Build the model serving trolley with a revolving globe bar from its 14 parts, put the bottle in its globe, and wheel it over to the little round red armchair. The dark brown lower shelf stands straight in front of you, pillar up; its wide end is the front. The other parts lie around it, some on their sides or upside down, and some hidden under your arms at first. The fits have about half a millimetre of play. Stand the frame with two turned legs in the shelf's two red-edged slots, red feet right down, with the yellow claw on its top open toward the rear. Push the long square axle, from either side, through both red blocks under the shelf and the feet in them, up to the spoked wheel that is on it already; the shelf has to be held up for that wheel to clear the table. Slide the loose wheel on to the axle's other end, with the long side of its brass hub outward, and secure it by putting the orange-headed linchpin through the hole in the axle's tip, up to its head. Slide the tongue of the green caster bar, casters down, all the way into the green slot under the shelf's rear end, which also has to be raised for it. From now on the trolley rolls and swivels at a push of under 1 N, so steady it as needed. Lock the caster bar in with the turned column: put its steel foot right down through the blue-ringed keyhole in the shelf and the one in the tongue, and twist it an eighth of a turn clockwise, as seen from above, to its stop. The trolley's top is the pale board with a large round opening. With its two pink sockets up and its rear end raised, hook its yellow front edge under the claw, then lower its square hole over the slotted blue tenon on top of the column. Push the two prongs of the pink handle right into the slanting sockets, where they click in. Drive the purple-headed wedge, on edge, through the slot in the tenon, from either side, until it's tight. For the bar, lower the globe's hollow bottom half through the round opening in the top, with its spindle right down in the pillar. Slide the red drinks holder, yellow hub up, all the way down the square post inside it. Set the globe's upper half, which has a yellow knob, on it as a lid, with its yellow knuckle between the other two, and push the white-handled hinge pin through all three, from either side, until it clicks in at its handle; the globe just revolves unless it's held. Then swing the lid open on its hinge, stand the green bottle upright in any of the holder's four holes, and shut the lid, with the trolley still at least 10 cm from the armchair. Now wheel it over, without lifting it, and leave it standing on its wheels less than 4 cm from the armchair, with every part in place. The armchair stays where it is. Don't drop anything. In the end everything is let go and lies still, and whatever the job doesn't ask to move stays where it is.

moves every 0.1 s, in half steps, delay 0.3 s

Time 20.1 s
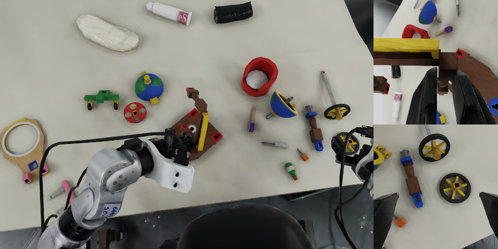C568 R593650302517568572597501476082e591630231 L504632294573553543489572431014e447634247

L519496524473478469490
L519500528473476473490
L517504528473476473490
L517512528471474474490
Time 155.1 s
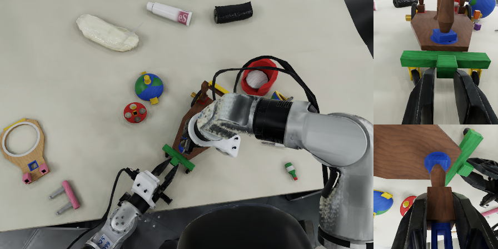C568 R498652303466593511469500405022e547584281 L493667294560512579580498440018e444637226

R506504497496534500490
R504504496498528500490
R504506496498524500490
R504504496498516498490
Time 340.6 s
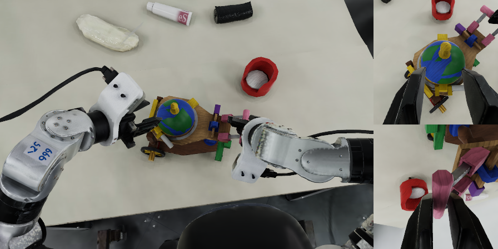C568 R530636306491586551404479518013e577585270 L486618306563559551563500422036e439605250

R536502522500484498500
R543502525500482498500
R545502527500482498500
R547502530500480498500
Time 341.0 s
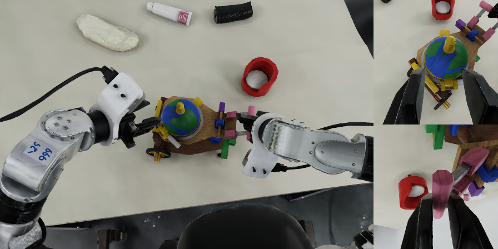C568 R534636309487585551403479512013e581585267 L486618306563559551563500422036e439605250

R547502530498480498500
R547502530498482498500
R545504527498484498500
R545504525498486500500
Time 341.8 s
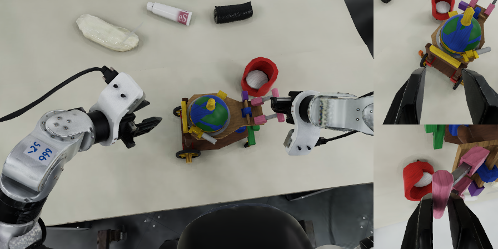C568 R549636320477585548403479490013e585587262 L486618306563559551563500422036e439605250

R545502525498488498500
R545502525498490498500
R546502523498490498500
R546502521498492500500
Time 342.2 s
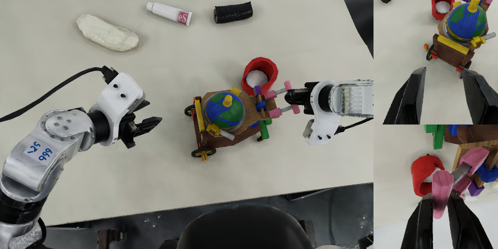C568 R557636324473585546404479483013e584587264 L486618306563559551563500422036e439605250

R542502519498494500500
R531502514
R527502509498498498500
R523504509
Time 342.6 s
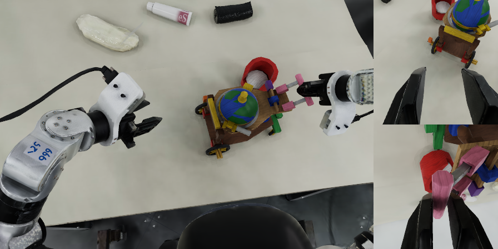C568 R563636328470585544405479477013e582588267 L486618306563559551563500422036e439605250

R523504509500498498500
R517502506
R515502506
R515504506
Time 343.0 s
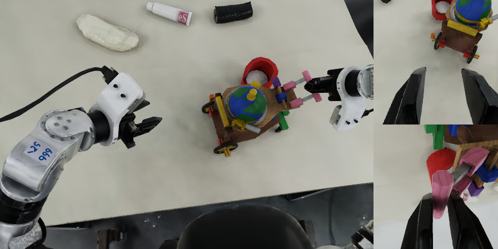C568 R568636331469585543406478475013e580588269 L486618306563559551563500422036e439605250

R515504508498498498500
R515502506
R517502506
R512502503
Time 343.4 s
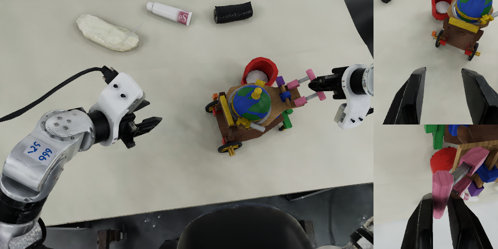C568 R570636332469585543406478474013e579588270 L486618306563559551563500422036e439605250

R510502501
R506504501
R506504501
R506502501
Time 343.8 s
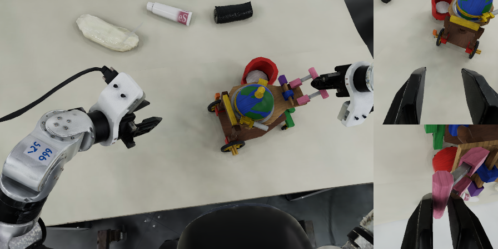C568 R571636333468585542406478473013e578589272 L486618306563559551563500422036e439605250

R506502499
R506502499
R502502498
hold
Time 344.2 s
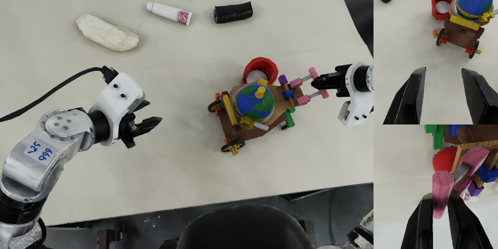C568 R571636333468585542406478473013e578589272 L486618306563559551563500422036e439605250

hold
hold
hold
hold
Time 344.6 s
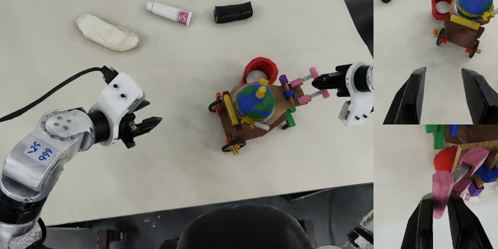C568 R572636333469585542406479473013e577589272 L486618306563559551563500422036e439605250

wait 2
R500500500
R500498500500500502522
R500498500500500502522
R497494506504500500513
R497494506
R495494505
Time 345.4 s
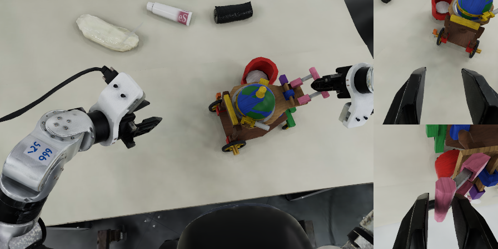C568 R572637332470586541406479474027e578589272 L486618306563559551563500422036e439605250

R494494503
R494496501
R498488498
R505482493
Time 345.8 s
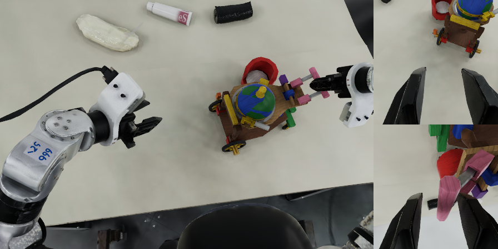C568 R573637332471586542405480474034e578589272 L486618306563559551563500422036e439605250

R512470483
R519466476
R526458471
R528454467
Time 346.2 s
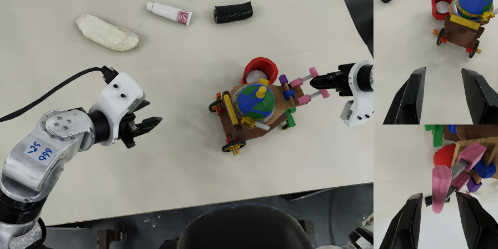C568 R572635333469585543406479473034e578588271 L486618306563559551563500422036e439605250

R523472474494500497500
R514496484494500497500
R509508493494502497500
R504506496
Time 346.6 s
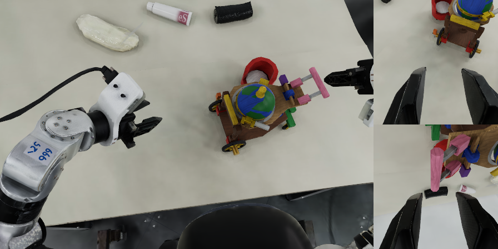C568 R575624328468584544406478473034e579584267 L486618306563559551563500422036e439605250

R504504498
R504504498
R504504498
R502504498
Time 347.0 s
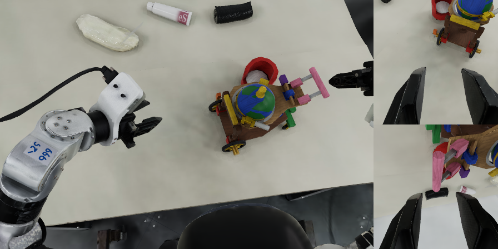C568 R576624327468584543406478473034e580583267 L486618306563559551563500422036e439605250

hold
hold
hold
hold
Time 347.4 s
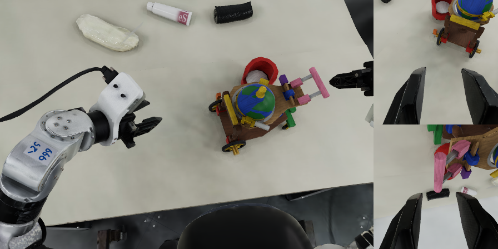C568 R577624327469585542406478474034e579583267 L486618306563559551563500422036e439605250

hold
hold
hold
hold
